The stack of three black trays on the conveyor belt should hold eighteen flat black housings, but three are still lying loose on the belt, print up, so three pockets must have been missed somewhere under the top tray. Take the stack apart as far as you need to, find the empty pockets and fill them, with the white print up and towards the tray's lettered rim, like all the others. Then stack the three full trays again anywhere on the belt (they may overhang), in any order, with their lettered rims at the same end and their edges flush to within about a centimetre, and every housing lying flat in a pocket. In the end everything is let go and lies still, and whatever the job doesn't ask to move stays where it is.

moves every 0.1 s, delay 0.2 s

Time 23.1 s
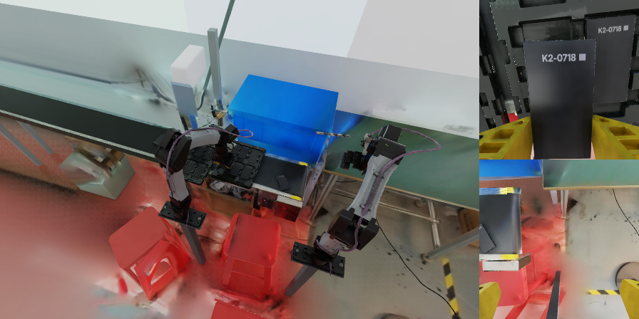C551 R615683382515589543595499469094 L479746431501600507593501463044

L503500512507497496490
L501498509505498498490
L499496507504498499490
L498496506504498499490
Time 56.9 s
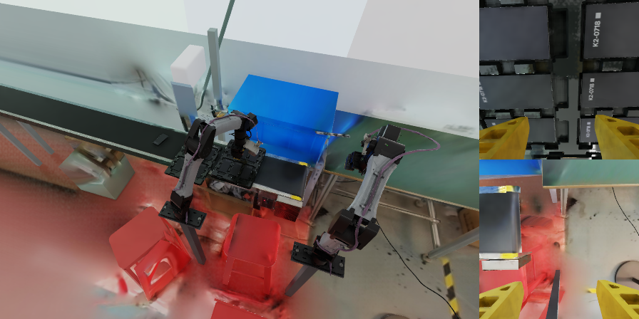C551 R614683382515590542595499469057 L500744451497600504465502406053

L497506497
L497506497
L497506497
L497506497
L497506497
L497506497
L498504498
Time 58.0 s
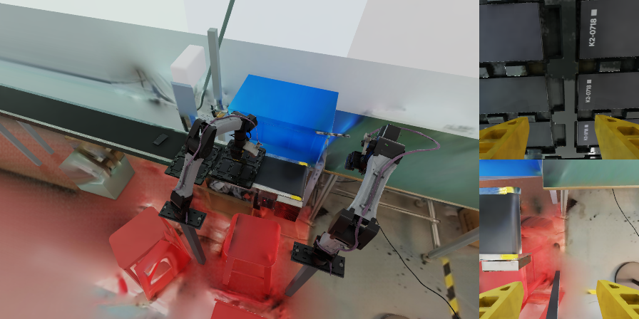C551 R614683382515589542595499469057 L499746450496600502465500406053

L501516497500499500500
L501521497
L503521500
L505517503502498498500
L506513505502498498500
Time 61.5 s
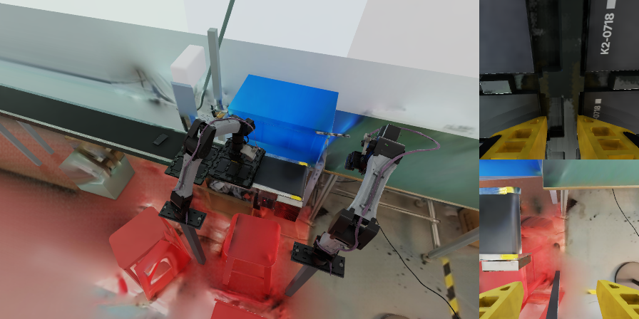C551 R614683382515589542595499469057 L492749446492600500466497406024

L436483507504502496490
L437484510505504496490
L439484513505505496490
L438484515505505497490
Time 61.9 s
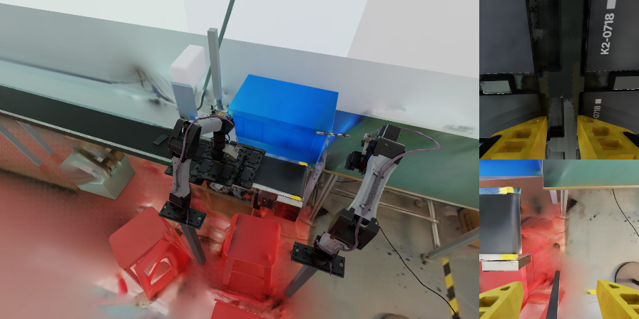C551 R614683382515589542595499469057 L469747445492600496470494405024

L440486518505506497490
L441487519505506498490
L452492519505507498490
L462497519504507499490
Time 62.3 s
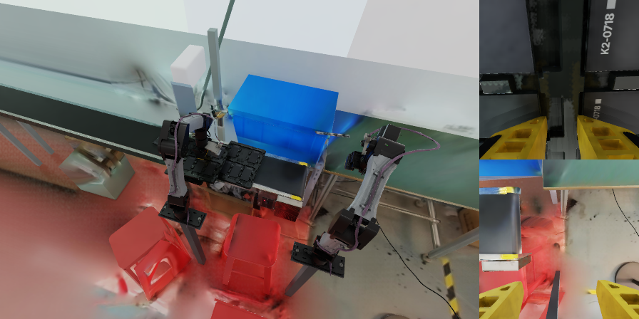C551 R614683382515589542595499469057 L448746450493600496472495404024

L478503517504507499490
L488508515503505500490
L495507512503504500490
L497504509503503500490
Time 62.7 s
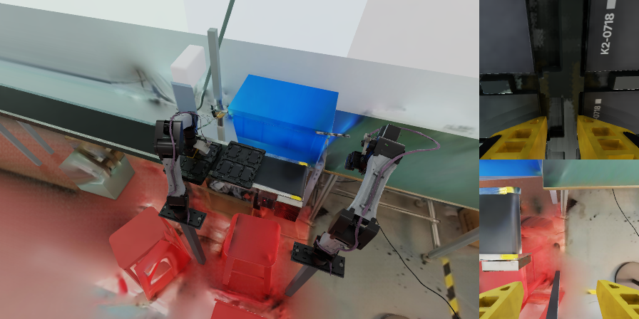C551 R614683382515589542595499469057 L437748453494600497469496405024

L496500506503502500490
L496499503
L496498501
L496497501
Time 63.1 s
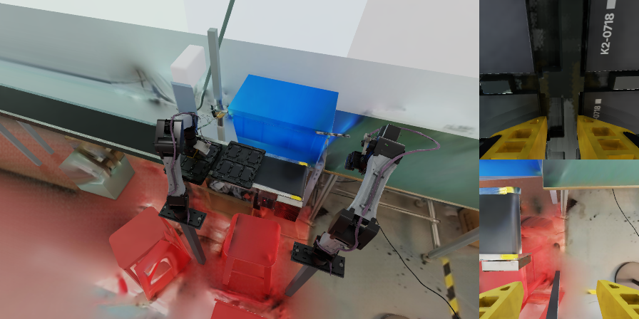C551 R614683382515589542595499469057 L437751456495600499466498406024

L496497501
L496497501
L496497501
L496497500
L496497500
L497497500
L497497500
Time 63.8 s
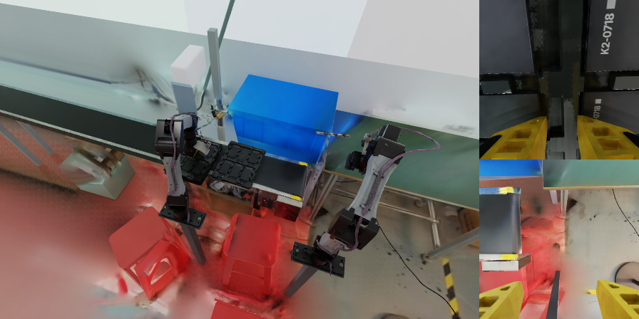C551 R614683382515589542595499469057 L436751456495600500466498406024

L497497500
L497497500
L497497500
L497497500
L498497500
L499497500
L500497500
L500497500
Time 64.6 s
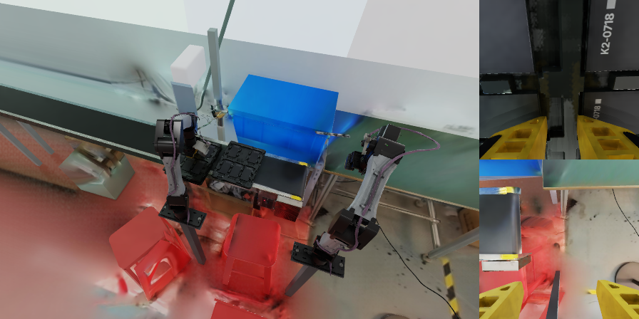C551 R614683382515589542595499469057 L436751456494600500466498406024

L500497500
L500497500
L500497500
L500497500
L500497500
L500497501
L500497501
L500497501
L500497502
L500497502
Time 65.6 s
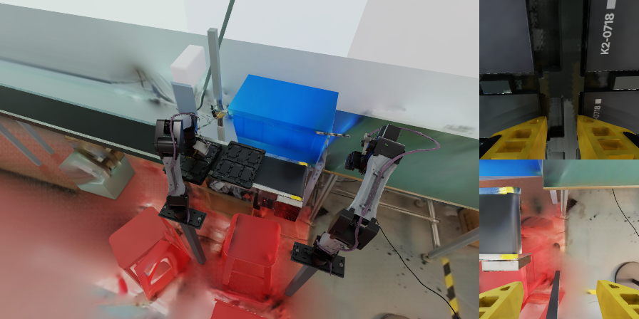C551 R614683382515589542595499469057 L436751456494600499466498406024

L501502502
L502506502
L502508502
L502510502
L502509502
L502507502
L502506502
L502506501
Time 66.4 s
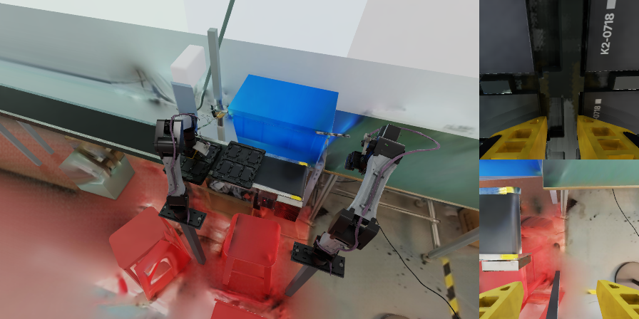C551 R614683382515589542595499469057 L436752456494600500466498406024

L502506501
L502506501
L502506501
L502506501
L502506501
L502506500
L501506499
L501505499
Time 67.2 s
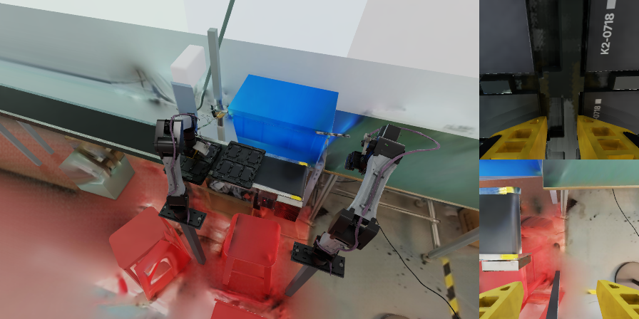C551 R614683382515589542595499469057 L436752457495600501466499406024

L501504499
L501503500
L501503499
L501503499
L501503499
L501503499
L501503499
L501503499
L500502500
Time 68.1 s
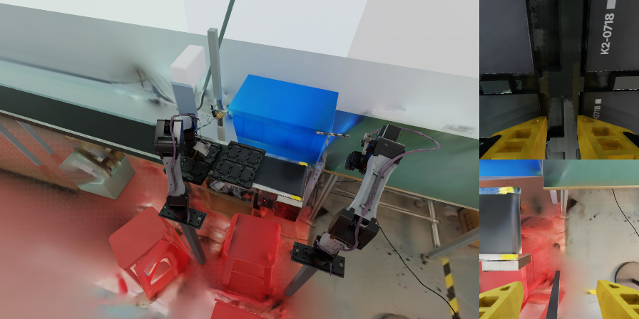C551 R614683382515589542595499469057 L436753456495600501466499406024

hold
hold
hold
hold
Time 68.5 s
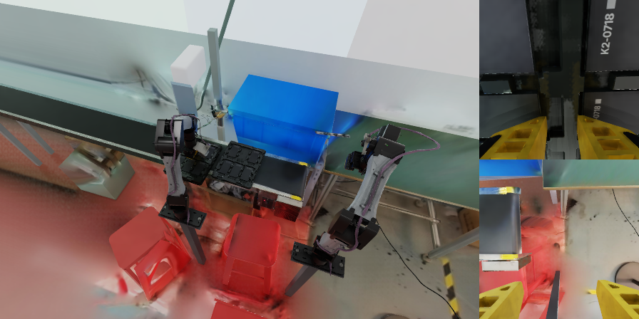C551 R614683382515589542595499469057 L436754456494600500466498406024

L501500500500500500514
L500500500500500500509
L500500500500500500508
hold
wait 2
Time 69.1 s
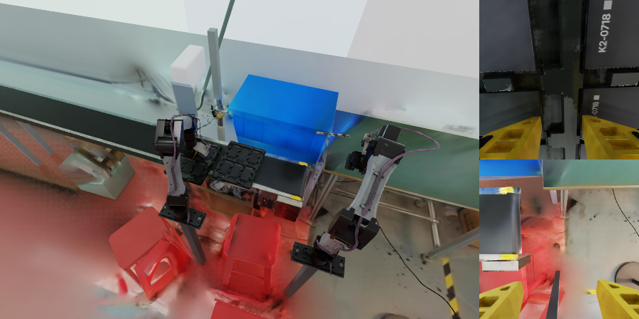C551 R614683382515589542595499469057 L436754456494600500466498406033

hold
L500494500
L500488500
L500478500500499500500
L500469502
L497468504501493500500
L495470503501488500500
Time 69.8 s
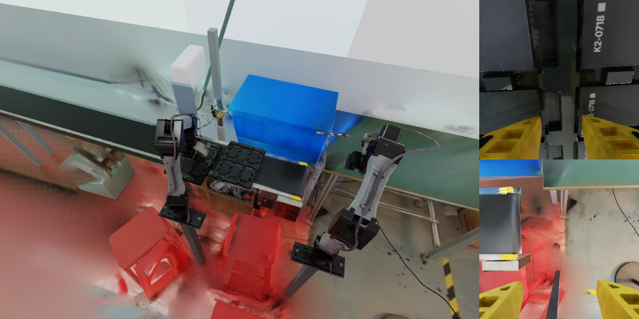C551 R614683382515589542595499469057 L436752456494600499466497406033

L491477502501479500500
L487483503501471500500
L481487507502460500500
L478489511502452500500
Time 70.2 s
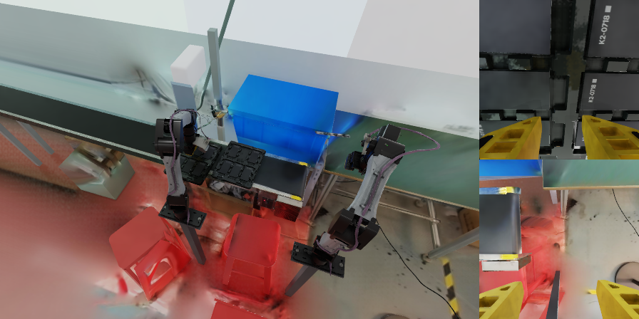C551 R614683382515589542595499469057 L435747457494600498477497403033

L475492514502442500500
L472496516500435500500
L470499516499428500507
L469499517499423500507
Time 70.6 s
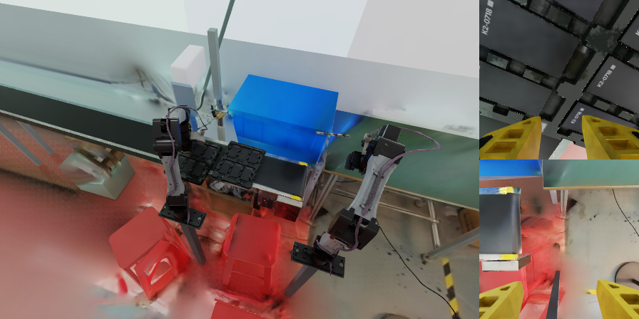C551 R614683382515589542595499469057 L427744461494600498530500405033

L469498517500421500509
L469497517500419500505
L469497517500419500507
L470498516499418499505
